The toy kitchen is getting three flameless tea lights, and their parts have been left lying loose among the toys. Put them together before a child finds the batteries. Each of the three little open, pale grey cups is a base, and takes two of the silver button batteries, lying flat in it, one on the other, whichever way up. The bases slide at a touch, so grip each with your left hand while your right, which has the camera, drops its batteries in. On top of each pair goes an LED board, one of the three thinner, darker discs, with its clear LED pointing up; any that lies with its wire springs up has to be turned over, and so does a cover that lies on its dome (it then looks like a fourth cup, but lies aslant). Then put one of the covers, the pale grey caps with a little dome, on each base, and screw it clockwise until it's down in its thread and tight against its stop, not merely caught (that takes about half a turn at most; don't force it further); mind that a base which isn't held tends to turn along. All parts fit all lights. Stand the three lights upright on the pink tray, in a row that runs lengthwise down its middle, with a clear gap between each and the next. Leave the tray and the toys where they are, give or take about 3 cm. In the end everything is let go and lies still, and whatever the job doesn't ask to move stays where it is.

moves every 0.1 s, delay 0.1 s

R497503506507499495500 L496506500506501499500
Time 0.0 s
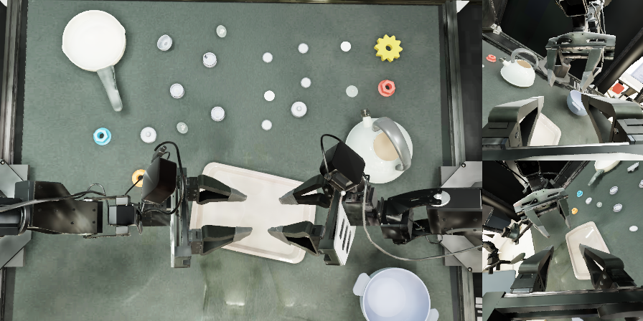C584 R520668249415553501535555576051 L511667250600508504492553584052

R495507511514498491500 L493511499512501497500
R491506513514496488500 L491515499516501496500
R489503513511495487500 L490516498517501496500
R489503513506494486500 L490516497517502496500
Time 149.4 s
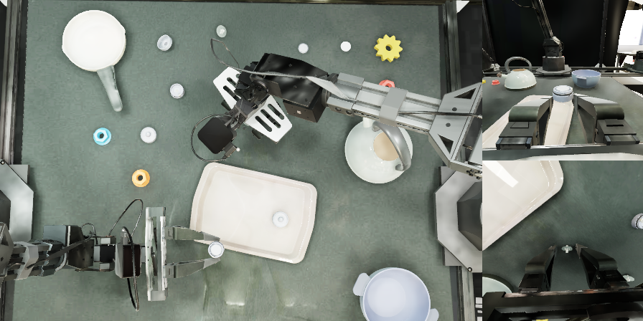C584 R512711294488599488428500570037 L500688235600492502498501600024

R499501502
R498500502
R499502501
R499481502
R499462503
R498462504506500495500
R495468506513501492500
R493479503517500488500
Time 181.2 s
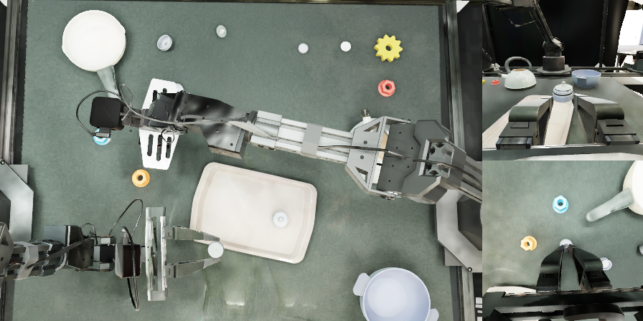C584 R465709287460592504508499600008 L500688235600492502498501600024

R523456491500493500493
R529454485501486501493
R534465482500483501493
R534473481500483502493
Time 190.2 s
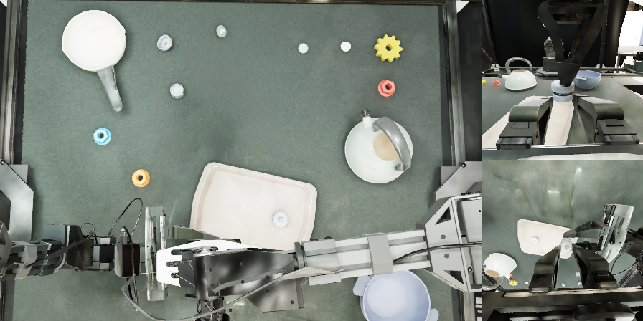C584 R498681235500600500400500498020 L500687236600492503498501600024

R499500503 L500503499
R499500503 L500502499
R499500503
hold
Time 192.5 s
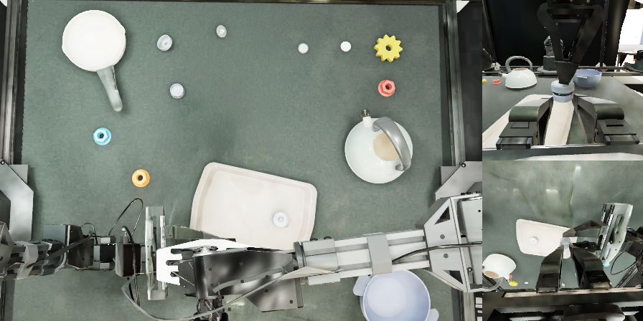C584 R498682236499600500400499499008 L500688236600493503497501600024

R500501500500515500492
R499502500500526500492
R499502501500531500492
R499502501500532500492
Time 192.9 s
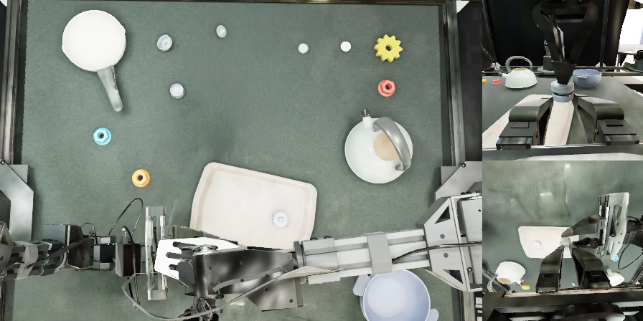C584 R498682236499600500402499520008 L500688236600493503497501600024

R499503500500532499492
R499503500500532499492
R499504501500532499492
R499505501500532499492
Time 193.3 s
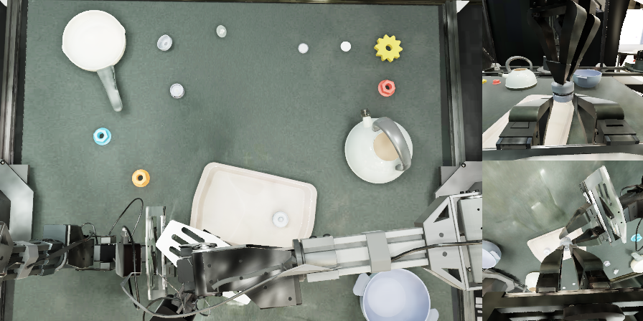C584 R498682236498600501418498558008 L500688236600493503497501600024

R498505500500532499492
R497505499500532499492
R497505500500533499492
R498506500500532499492
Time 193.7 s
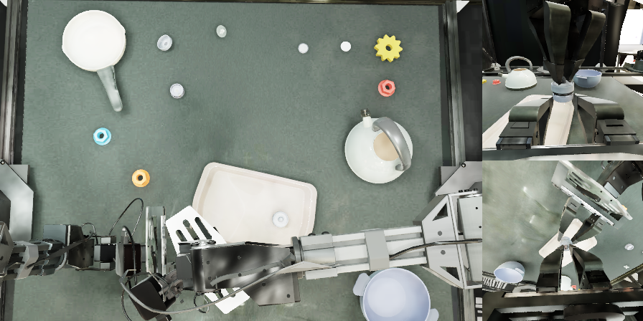C584 R498682236499600501448499586008 L500688236600493503497501600024

R498506500500531499492
R498506500501532499492
R498506500501532499492
R498505500501532500492
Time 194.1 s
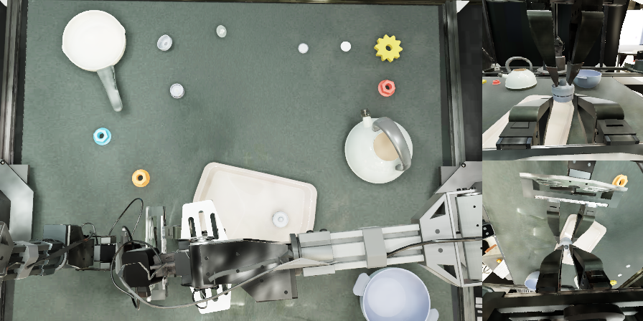C584 R498683235500600501487499599008 L500688236600492503497501600024

R498506500500531500492
R499506500500531500492
R499506501501532500492
R499505501501532500492
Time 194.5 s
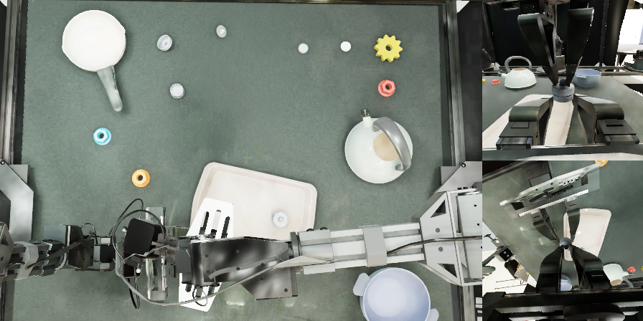C584 R497683235500600501528500596008 L500688235600493502498501600024

R499505501501532500492
R500506501501532499492
R500505501500532499492
R500505501500531499492
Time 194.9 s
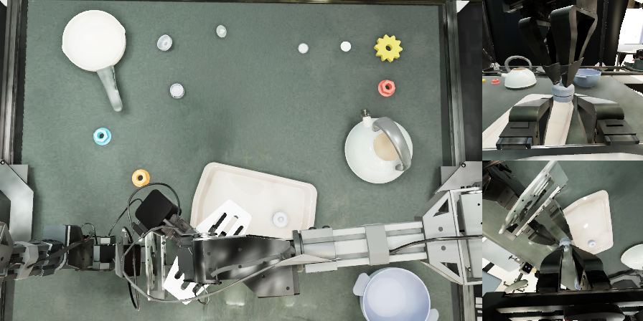C584 R497683235500600500564499577008 L500688235600493502498501600024

R500504500500531499492
R500504501501532499492
R500505501501532499492
R500505500501531500492
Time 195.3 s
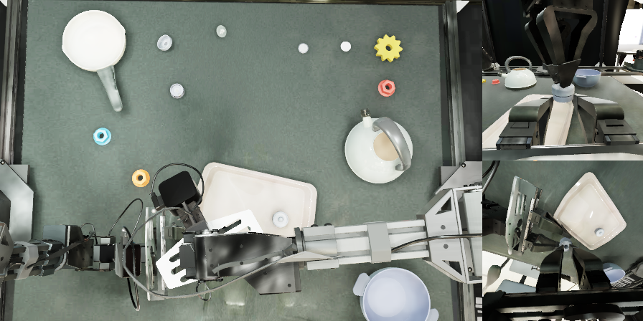C584 R497683236501600499589499545008 L500688235600493502498501600024

R500505500501531500492
R500505500501532499492
R501505500501532499492
R500500500500500500492
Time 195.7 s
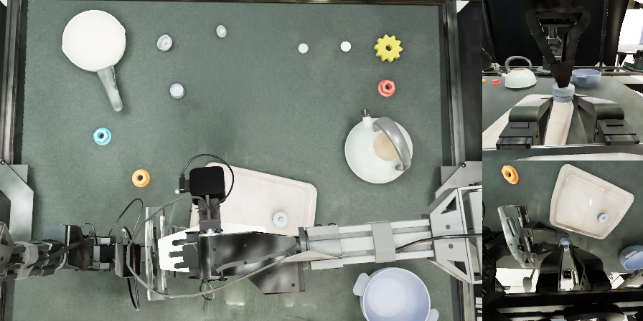C584 R497683236501600499600499506008 L500688235600493502498501600024

R500500500500500500492
hold
R500501500501504500492
hold
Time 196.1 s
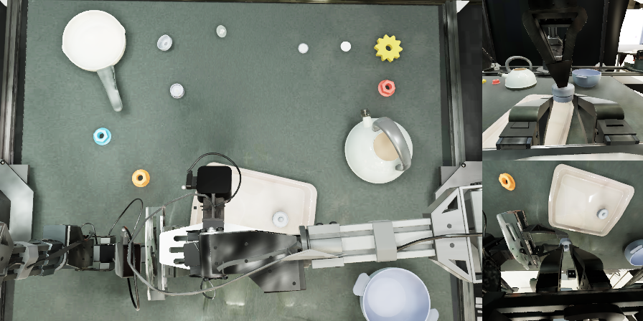C584 R497683236501600498600499502008 L500688236600493503498501600024

hold
R500501500501508499492
R500501500501515499492
R500500499501518500492
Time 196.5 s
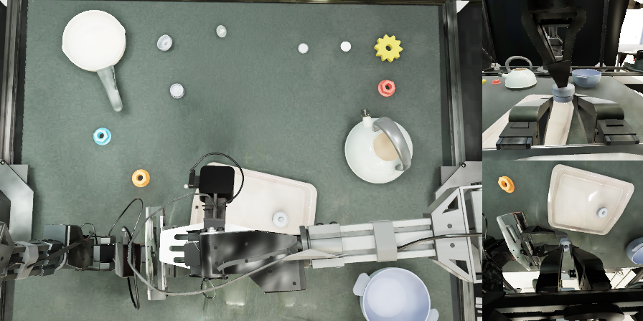C584 R497683236501600498600499496008 L500688236600493503497501600024

R500500499501519500492
R500500499501512500492
R500501499501505500492
hold
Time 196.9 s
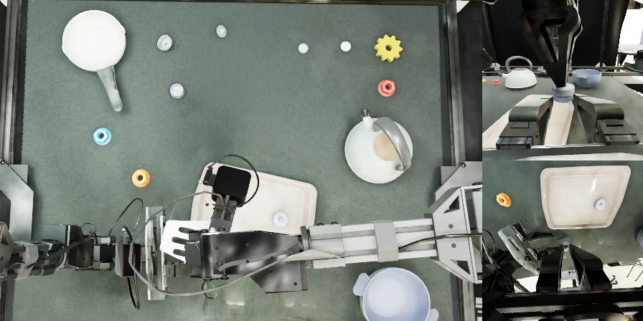C584 R497683236501600498597499478008 L500688236600493503497501600024

hold
hold
hold
hold
